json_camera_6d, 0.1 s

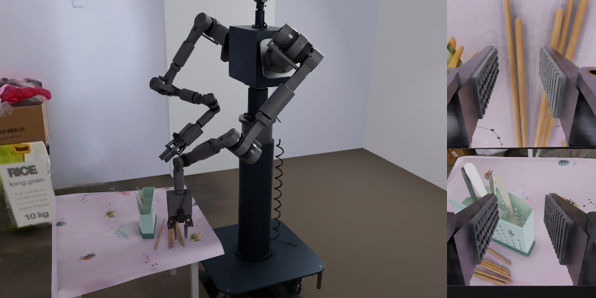R -257 37 1931, -68 68 -27, -53 -20 83, 36. L -173 345 1776, -1 91 42, -98 7 -19, 32. Base. Head 0 60. Camera 967, 0 -94 -34
{"right": {"position": [-0.257, 0.037, 1.931], "rotation": [-0.509, -0.702, -0.497, -0.527, -0.202, 0.825], "gripper": 0.036}, "left": {"position": [-0.173, 0.345, 1.776], "rotation": [0.200, 0.416, -0.887, -0.980, 0.073, -0.186], "gripper": 0.032}, "base": [0.000, 0.000, 0.000], "head": [0.000, 1.046]}

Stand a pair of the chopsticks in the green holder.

{"right": {"position": [-0.257, 0.038, 1.931], "rotation": [-0.508, -0.702, -0.498, -0.527, -0.203, 0.825], "gripper": 0.038}, "left": {"position": [-0.174, 0.347, 1.780], "rotation": [0.213, 0.415, -0.885, -0.977, 0.077, -0.199], "gripper": 0.028}, "base": [0.000, 0.000, -0.001], "head": [0.000, 1.044]}
